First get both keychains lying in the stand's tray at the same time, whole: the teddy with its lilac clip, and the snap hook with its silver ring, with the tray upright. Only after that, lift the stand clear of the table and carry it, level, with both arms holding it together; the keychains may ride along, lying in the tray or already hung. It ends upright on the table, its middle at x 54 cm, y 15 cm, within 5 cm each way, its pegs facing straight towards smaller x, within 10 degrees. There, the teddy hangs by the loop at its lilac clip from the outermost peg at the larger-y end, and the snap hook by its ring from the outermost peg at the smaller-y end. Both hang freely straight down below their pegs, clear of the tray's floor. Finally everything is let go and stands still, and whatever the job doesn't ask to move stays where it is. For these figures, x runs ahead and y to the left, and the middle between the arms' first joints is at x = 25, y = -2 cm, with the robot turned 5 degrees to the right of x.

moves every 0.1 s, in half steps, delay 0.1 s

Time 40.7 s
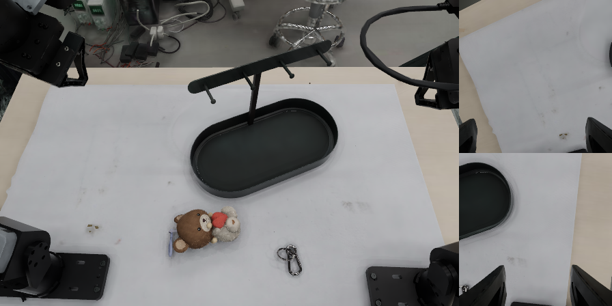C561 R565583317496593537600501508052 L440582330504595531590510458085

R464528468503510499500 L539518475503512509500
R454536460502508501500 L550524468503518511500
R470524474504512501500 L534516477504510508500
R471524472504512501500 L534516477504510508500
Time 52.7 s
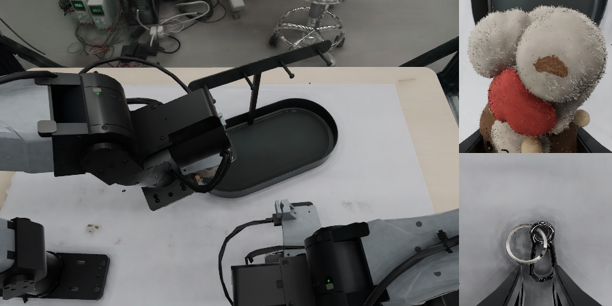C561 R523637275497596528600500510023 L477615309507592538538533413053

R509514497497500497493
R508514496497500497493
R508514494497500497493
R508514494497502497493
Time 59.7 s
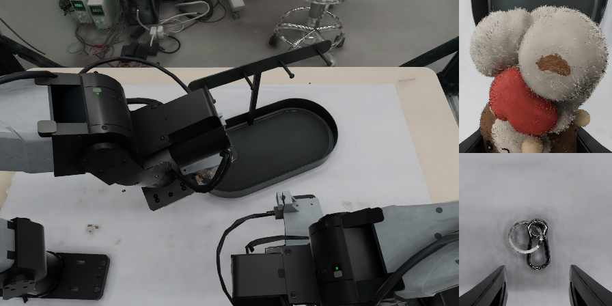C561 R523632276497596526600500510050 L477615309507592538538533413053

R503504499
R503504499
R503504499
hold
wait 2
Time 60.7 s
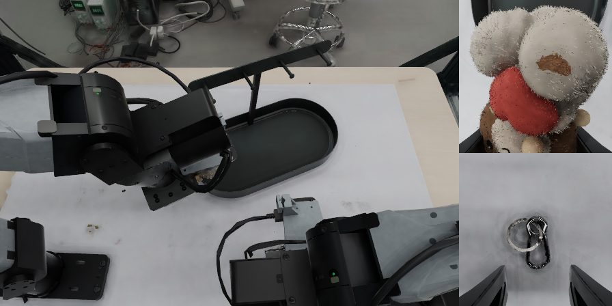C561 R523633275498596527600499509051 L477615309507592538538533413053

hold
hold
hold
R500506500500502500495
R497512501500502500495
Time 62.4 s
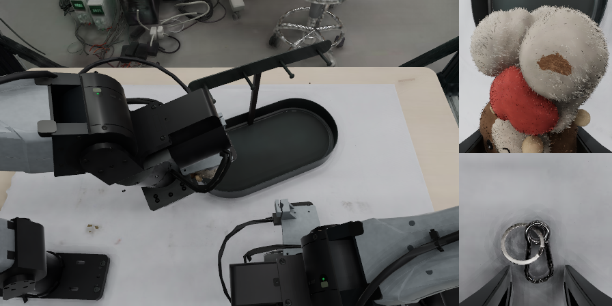C561 R523638276498596528600500508042 L477615309507592538538533413053

R500500500
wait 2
R500500500500500500495
R501502503500500500495
R501502503500500500495
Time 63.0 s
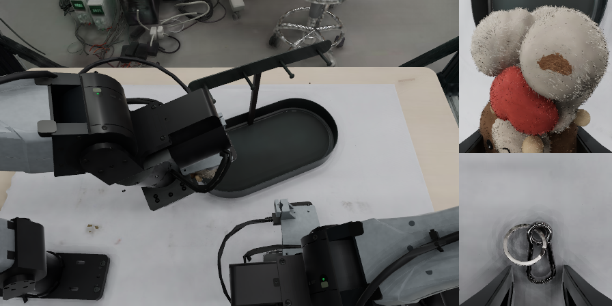C561 R523638276498596528600500508039 L477615309507592538538533413053

R502500501500500500495
R504500501500500500495
R504502501500500500495
R502500501500500500495
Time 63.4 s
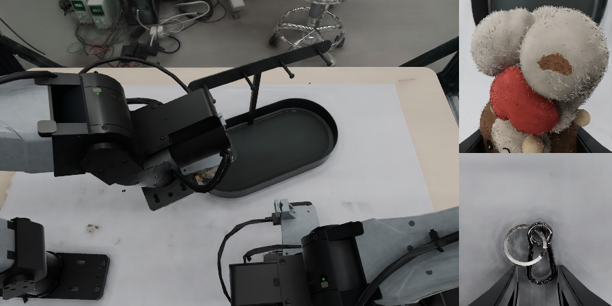C561 R523638276498596528600500508031 L477615309507592538538533413053

R504500501498500499495
R502500501498500499495
R503500499498500499495
R501500498498500499495
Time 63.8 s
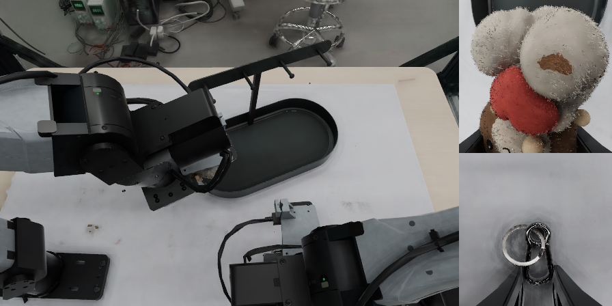C561 R523638276498596529600500508024 L477615309507592538538533413053

R501500498498500499495
R501500498498500499495
R501500498498500499495
R501500498498500499507
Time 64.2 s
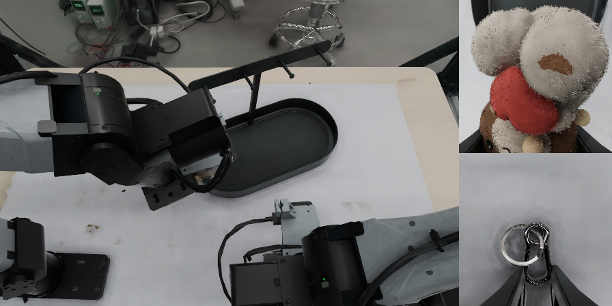C561 R523638276498596529600500508022 L477615309507592538538533413053

hold
hold
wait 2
R501492498
R501484498
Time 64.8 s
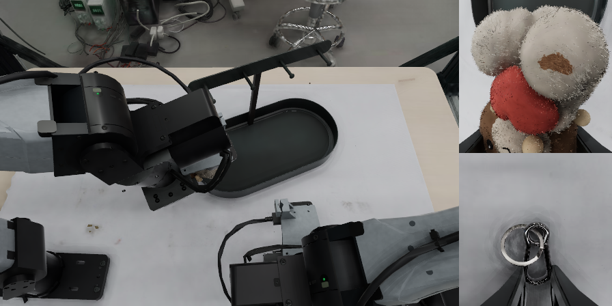C561 R523638276498596529600500508022 L477615309507592538538533413053

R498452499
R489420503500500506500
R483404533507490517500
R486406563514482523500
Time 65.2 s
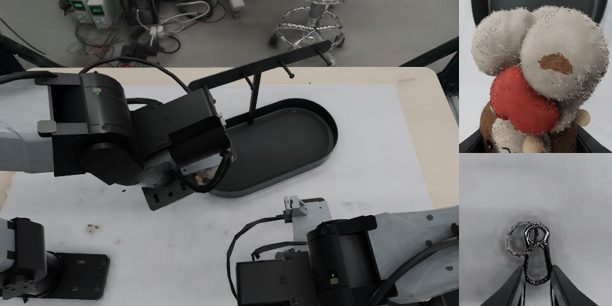C561 R528630276503596527599494509022 L477615309507592538538533413053

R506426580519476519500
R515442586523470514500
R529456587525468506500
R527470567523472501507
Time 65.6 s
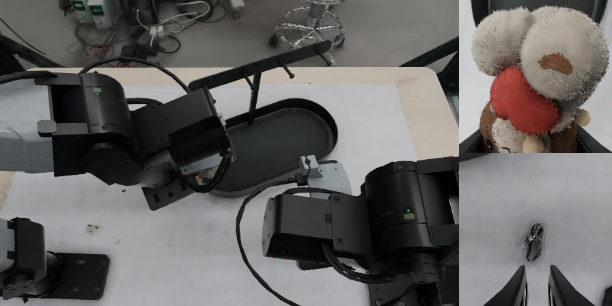C561 R530622286492595530599503515020 L477615309507592538538533413053

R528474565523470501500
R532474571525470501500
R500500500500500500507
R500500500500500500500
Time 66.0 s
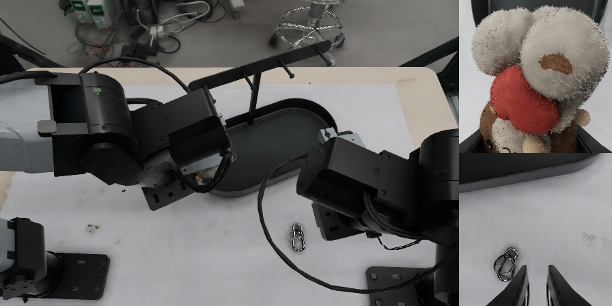C561 R536618296486592536596504526016 L477615309507592538538533413053

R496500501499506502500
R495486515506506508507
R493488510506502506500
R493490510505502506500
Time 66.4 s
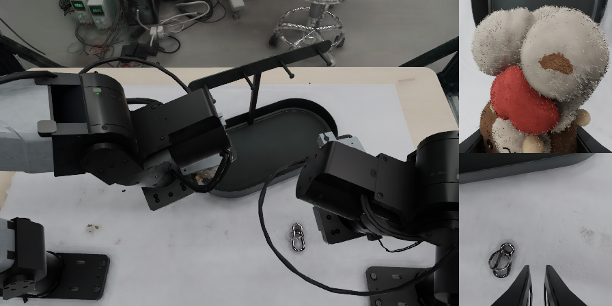C561 R537620294489594534597502525013 L477615309507592538538533413053

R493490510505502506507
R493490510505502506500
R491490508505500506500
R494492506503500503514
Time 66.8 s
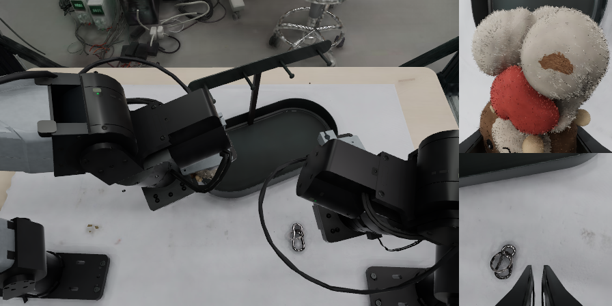C561 R536620295488593534597504524010 L477615309507592538538533413053

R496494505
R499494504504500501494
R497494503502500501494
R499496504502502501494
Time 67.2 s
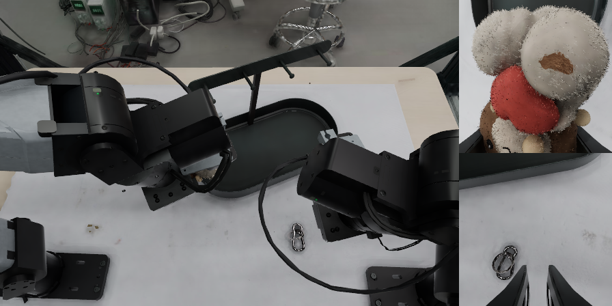C561 R536620295487593535597504524014 L477615309507592538538533413053

R497496503
R497496503
R497496503
R497496501
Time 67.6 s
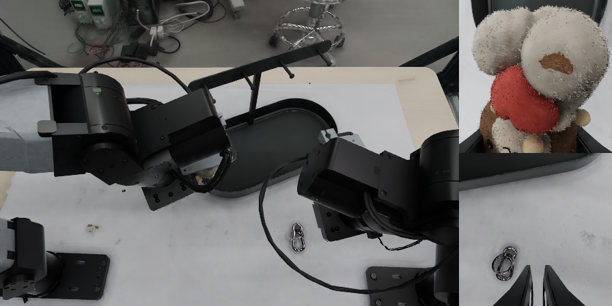C561 R536619295488593535597504524012 L477615309507592538538533413053

R497496501
R498518487496514499524
R499538470491528495525
R502556459487540494512
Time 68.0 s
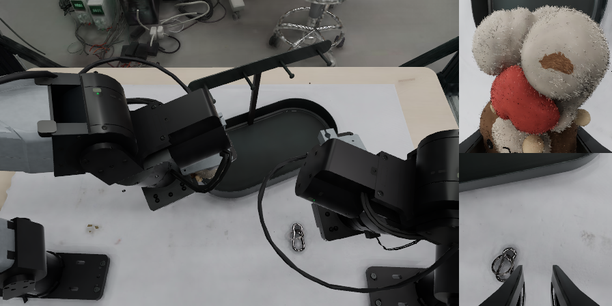C561 R536620294490593535598503521030 L477615309507592538538533413053

R506564454487548496500
R509564459489544496500
R515566465489538494500
R512556474491526495500
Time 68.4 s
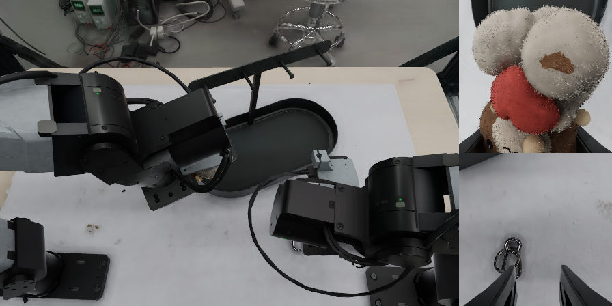C561 R534628289497595532600502503036 L477615309507592538538533413053

R509548480493516496500
R503534482494508494500
R501528484494504494500
R496520486494500494500
